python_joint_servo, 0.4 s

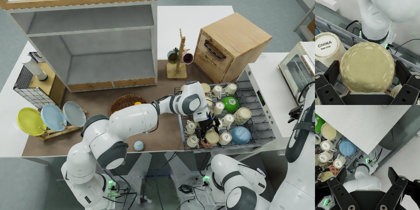R joints -34 -46 -10 -115 -9 69 4, 136 -585 431, -1 0 -100, -73 -68 1, 88. L joints -52 23 -13 -90 -44 109 102, 189 -297 184, -60 -38 -71, -54 84 0, 88. Camera -89 18 1090, 49 -2 -87, -5 -100 0
right.servo_j([-0.591, -0.809, -0.182, -2.012, -0.154, 1.199, 0.065])
right.gripper.move(0.088)
left.servo_j([-0.901, 0.403, -0.233, -1.566, -0.766, 1.903, 1.782])
left.gripper.move(0.088)

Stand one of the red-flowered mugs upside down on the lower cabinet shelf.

left.servo_j([-0.905, 0.391, -0.235, -1.596, -0.773, 1.928, 1.796])
